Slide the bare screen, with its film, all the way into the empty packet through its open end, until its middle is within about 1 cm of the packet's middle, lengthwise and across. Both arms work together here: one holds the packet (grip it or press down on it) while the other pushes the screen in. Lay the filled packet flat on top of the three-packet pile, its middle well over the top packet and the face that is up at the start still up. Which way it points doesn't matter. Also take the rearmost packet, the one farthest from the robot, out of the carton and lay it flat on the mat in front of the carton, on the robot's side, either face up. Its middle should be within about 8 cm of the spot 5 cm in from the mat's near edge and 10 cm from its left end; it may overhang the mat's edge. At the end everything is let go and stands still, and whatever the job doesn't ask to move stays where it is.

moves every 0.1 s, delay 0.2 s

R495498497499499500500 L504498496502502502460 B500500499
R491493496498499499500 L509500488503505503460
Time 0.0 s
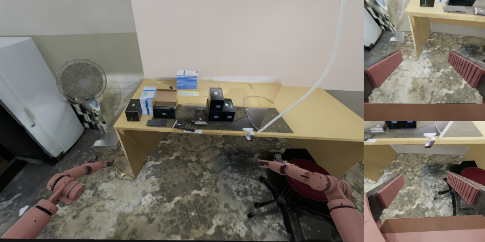C540 R610683379498568573600503499082e612626252 L390683380502567574600498499077e384625250 E500541

R478487488495498499500 L518497477506510506469
R466482482493496499500 L524495468510514509489
R459479478492495498500 L531494460512518511500
R454476474490495498500 L534493455513520513500
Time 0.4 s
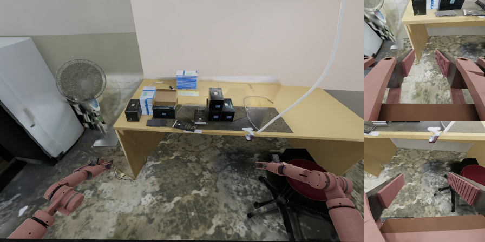C540 R601680372497575567600501504082e608626253 L397679373507558581598509485040e384624240 E500541

R452475474490495498500 L532493455513519513500
R452475475490495498500 L530493457513518513500
R450474473489495498500 L532493457513518513500
R446473472489494498500 L533491456514519514500
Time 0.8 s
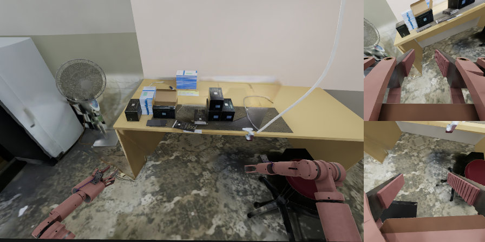C540 R578670357495587549599499513082e593624258 L415672354526539588582539458040e388618219 E500541

R447474471489494498500 L533490457515520514500
R450474474490494498500 L532491457514520513500
R450476473490494499500 L532490457514520514500
R450475474490495499500 L533489457515520514500
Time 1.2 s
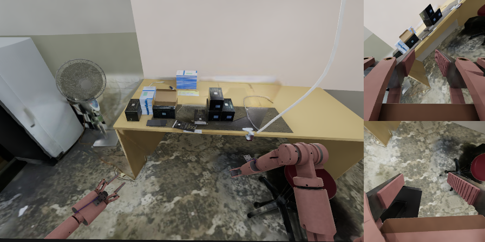C540 R558661344494594534598498522082e580620266 L429667338544527585559563449040e390613209 E500541

R456478477491495498500 L533489458515520513500
R458479479492495499500 L533488459515520514500
R472486487494497500500 L532488460514519513500
R483491493497498500500e495492511 L531489461513518513500
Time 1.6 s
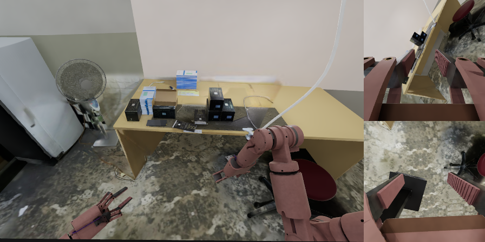C540 R539653333495598519595499530082e568613273 L445661320565520573525586455040e386609204 E500541

R493495498e503498509 L532488460514519514500
R499497503 L533487459515521514500
R500498502 L529489464513518512500
R500498502 L526490468511515510500
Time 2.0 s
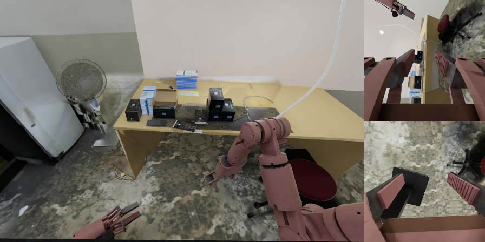C540 R535651331495599516595500532082e565610276 L460655302581521555493596474040e380606201 E500541

R500498502 L518493478508510507500
R499498502e505500506 L510496487504506504500
Re506501506 L504498494501503502500
hold
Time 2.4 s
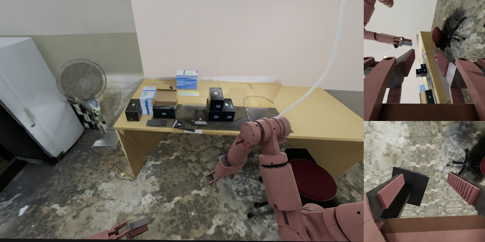C540 R535651331495599516595500531082e565610276 L469652292587525542478597490040e374605202 E500541

hold
hold
hold
hold
hold
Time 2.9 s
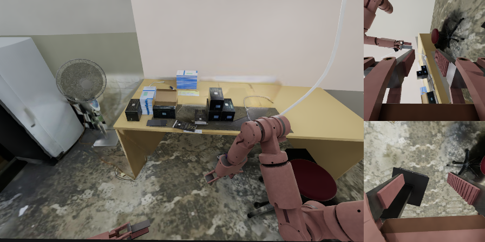C540 R535651331495599516595500531082e566610277 L469652292587525542477597491040e372605202 E500541

hold
R500507500e500507500 L500507500e502507499
R500514500e500514500 L500514500e502514499
R500518500e500518500 L499518500e501517499
R500518500e500518500 L499518500e500517500
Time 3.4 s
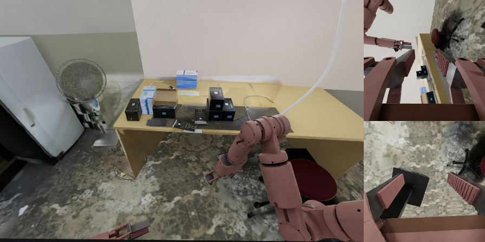C540 R535652331495598517595500531082e566612278 L469653292587525542477597490040e373606202 E500541

R500517500e500517500 L500518500e500517500
R500517500e500517500 L500518500e500517500
R500517500e500518500 L500517500e500518500
R500518500e500518500 L500517500e500518500
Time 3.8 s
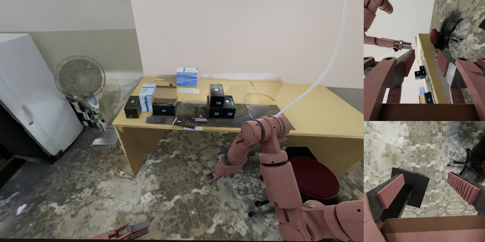C541 R536655331495599517596500529082e566614277 L468656292588525540477597490040e371609205 E500541

R500518500e500518500 L500518500e500518500
R500517500e500517500 L500518500e500517500
R500517500e500517500 L500518500e500517500
R500518500e500518500 L500517500e500518500
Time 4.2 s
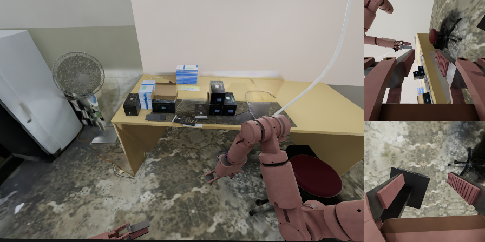C540 R537653334495599516595500531082e569613281 L471655295588525542477597490040e375607205 E500541

R500518500e500518500 L500517500e500518500
R500518500e500518500 L500518500e500518500
R500517500e500517500 L500518500e500517500
R500517500e500517500 L500517500e500517500
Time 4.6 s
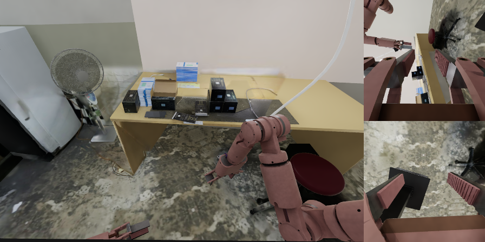C541 R538653330495599516595500531082e569613276 L471654290588525542477597490040e375607200 E500541

R500517500e500518500 L500517500e500517500
R500518500e500518500 L500518500e500518500
R500518500e500518500 L500518500e500518500
R500518500e500518500 L500518500e500518500
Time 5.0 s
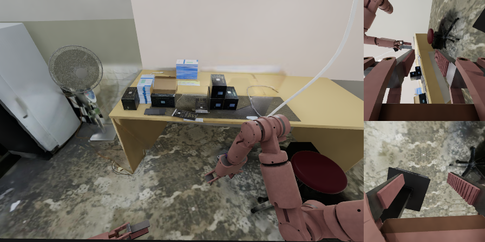C540 R536649333495599516595500530082e567608279 L469651295588525540477597490040e372603207 E500541

R500512500e500511500 L500512500e500511500
R500505500e500505500 L500505500e500505500
R500502500e500503500 L500502500e500503500
R500503500e500503500 L500503500e500504500
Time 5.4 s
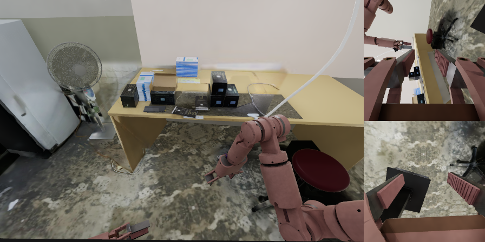C541 R538651334495599516595500531082e570611281 L472653295588525541477597490040e376605206 E500541

R500503500e499504501 L500503500e500504499
R501503500e499505501 L500502500e500505499
R500503500e498505501 L500502501e500506499
R499504500e499504500 L500504500e500505500
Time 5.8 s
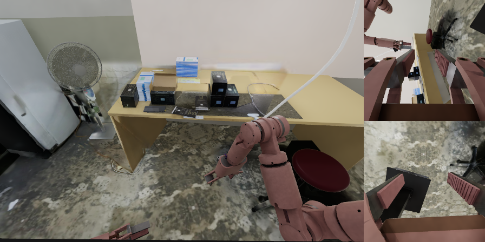C541 R539653334495599516595500531082e570611280 L472654295588525541477597490040e376606206 E500541

R500502500e500503500 L500503500e499503500
R501502500e500504501 L500503500e500504500
R500503500e499504501 L500503500e500504499
R500503499e499505501 L500502500e500505499
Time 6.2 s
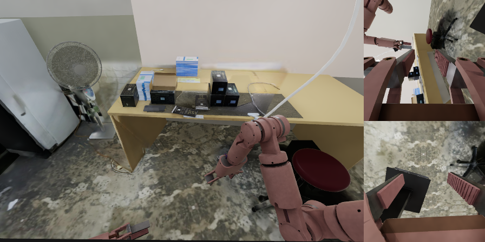C541 R539655334495599516595500532082e571615280 L472657294587525542477597490040e377609204 E500541

R500503499e498506501 L500502500e499506499
R500504501e499504500 L500504500e500505500
R500503500e500503501 L500503500e500504500
R500502500e499504501 L500503500e500504500
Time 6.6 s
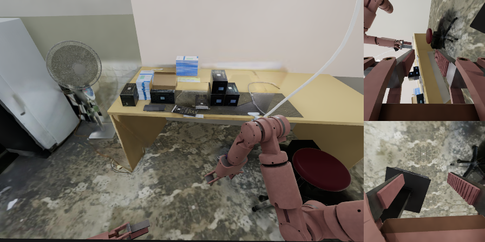C541 R539655334495599516595500531082e571614280 L472657294587525542477597490040e377609204 E500541

R500503500e499504501 L501502500e500505499
R500503500e499505501 L500503500e500505499
R500503500e498506502 L500503500e499506499
R500502500e497506502 Le499506498
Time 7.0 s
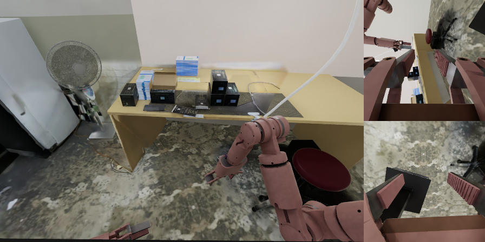C541 R539656334495599516595500531082e571615280 L472658294587525542477597490040e377609204 E500541

R500502500e499504500 L500502500e500504499
Re500501500 Le500501500
Re500501500 Le500501500
Re500501500 Le500501500
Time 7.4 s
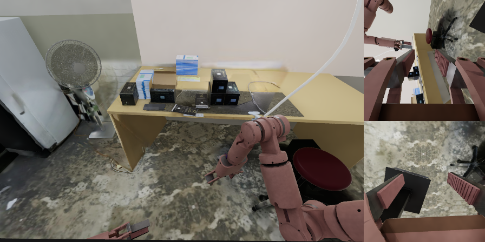C541 R538654331495599516595500532082e570614278 L472655292587525542477597490040e376608202 E500541

Re500501500 Le500501500
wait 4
B505501500
B510502499
B514503499
B517504500
B518505500
B519506499
B519507499
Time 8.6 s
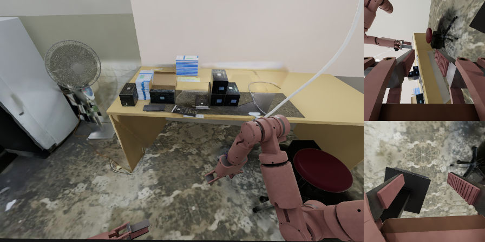C540 R537651337495599516595500531082e568610283 L470652298588525541477597490040e374605209 E500541

B519507499
B519507499
B519507499
B519507499
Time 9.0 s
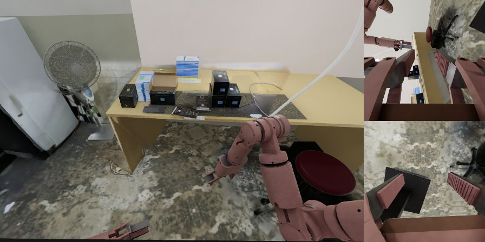C541 R539648335495599516595500531082e570607282 L472649296587525542477597490040e376601206 E500541

B519507499
B519507499
B519507499
B518507499
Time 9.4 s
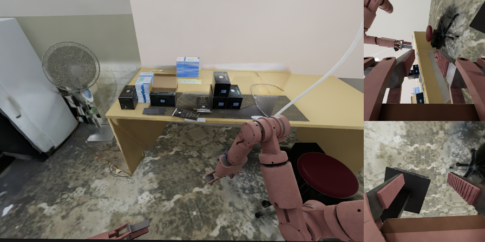C541 R537654334495599516595500531082e569613280 L470655295588525541477597490040e374608206 E500541

B518507499
B518507499
B519507499
B519507499
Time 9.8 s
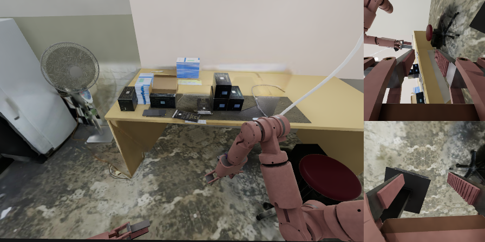C540 R537650336495599516595500532082e569610283 L470651296587525542477597490040e375604206 E500541

B519507499
B519507499
B519507499
B519507499
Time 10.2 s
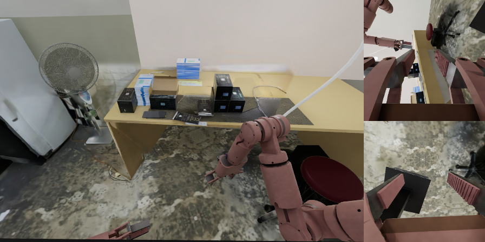C541 R536653331495599516595500531082e567612277 L469654292588525541477597490040e372606202 E500541

B519507499
B519507499
B518507499
B518507499
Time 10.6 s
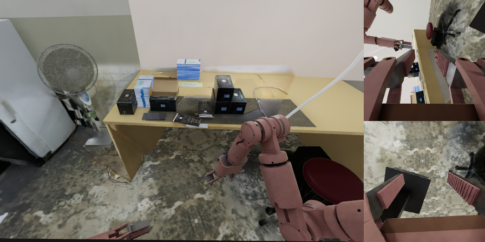C541 R537651330495599516595500531082e569610277 L470652291588525542477597490040e374604201 E500541

B518507499
B519506499
B519506499
B519507499
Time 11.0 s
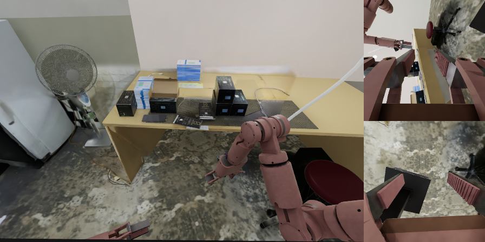C540 R539650334495599516595500531082e570610281 L472651295588525541477597490040e376604206 E500541

B519507499
B519507499
B519507499
B519507499
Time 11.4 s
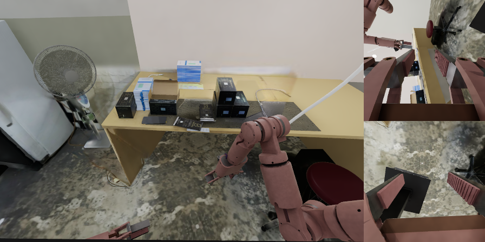C541 R536656330495599516595500531082e568615277 L470657291587525542477597490040e374610201 E500541

B519507499
B518507499
B518507499
B518507499
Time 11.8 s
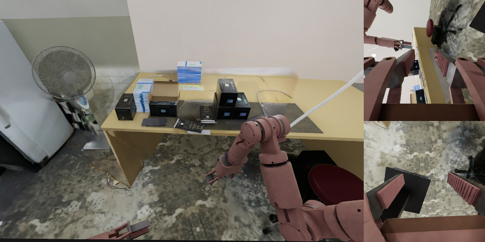C540 R534648331495599516595500531082e565607277 L467649292588525541477597490040e371602202 E500541

B519507499
B519507499
B519507499
B519507499
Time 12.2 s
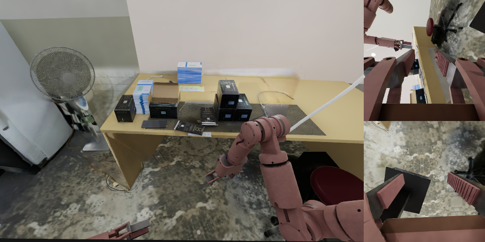C540 R536650337495599516595500531082e568609284 L470651298587525542477597490040e374604207 E500541

B519507499
B519507499
B519507499
B518507499
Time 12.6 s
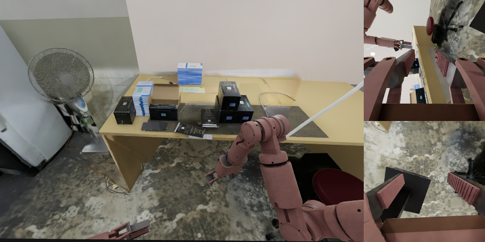C540 R537651335495599516595500532082e569611282 L470652296587525542477597490040e375605205 E500541

B518507499
B518507499
B519507499
B519507499
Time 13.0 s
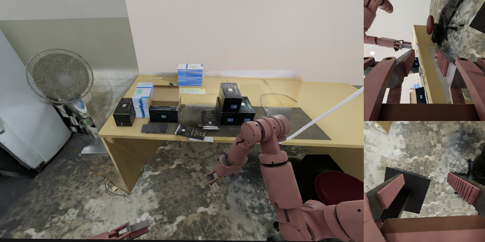C541 R540654332495599516595500531082e571613278 L473655293588525541477597490040e377608203 E500541

B519507499
B519507499
B519507499
B519507498
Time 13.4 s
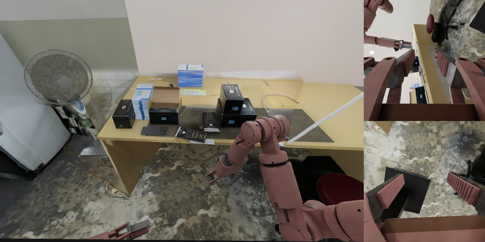C541 R537652333495599516595500531082e568611279 L470653294588525541477597490040e373605205 E500541

B518507498
B518507499
B518507499
B519507499
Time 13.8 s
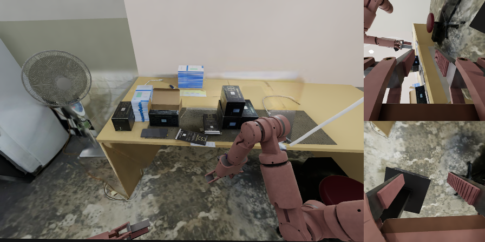C541 R537652335495599516595500531082e568612281 L470653296588525541477597490040e374606206 E500541

B519507499
B519507499
B519507499
B519506499
